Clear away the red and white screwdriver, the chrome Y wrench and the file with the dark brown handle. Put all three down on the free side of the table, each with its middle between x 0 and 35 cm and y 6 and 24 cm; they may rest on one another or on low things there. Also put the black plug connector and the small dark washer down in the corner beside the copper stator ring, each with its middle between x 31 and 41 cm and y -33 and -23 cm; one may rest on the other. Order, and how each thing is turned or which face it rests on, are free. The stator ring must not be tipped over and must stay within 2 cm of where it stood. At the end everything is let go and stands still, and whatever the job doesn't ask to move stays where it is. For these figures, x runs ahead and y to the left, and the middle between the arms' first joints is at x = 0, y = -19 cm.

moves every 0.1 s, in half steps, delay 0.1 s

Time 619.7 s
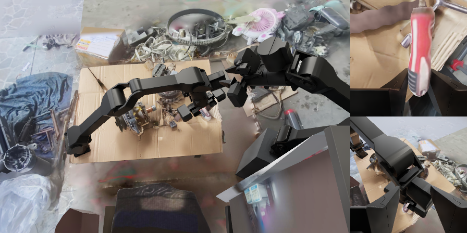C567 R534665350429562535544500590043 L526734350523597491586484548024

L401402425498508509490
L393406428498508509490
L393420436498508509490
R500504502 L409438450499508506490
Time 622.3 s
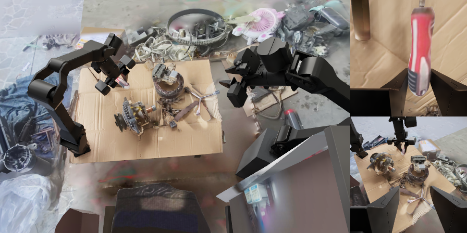C567 R534665350429562535544500590043 L438742388523597501564484575024

L484506501
hold
hold
hold
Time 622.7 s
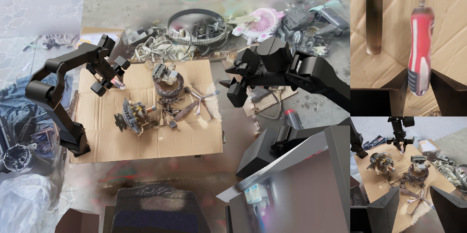C567 R534665350429562535544500590043 L436743388524597502564483575024

hold
L500508500
L500518502
L500516500
L500512498
L499516496
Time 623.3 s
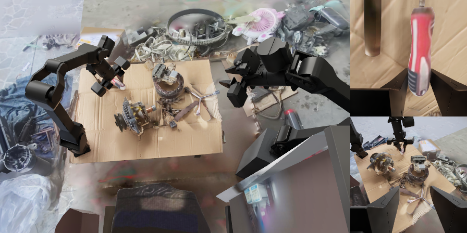C567 R534665350429562535544500590043 L436744388525597502564482575024

L499514496498498502525
L499512496498498502525
L500508498498500500522
hold
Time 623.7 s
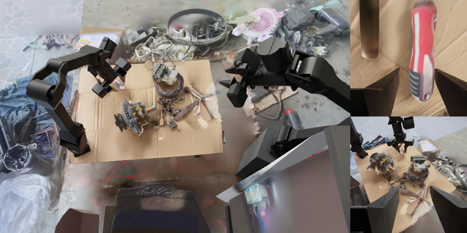C567 R534665350429562535544500590043 L436746388524597502564483575048

L498486500
L498476498
L498480498
L497482496
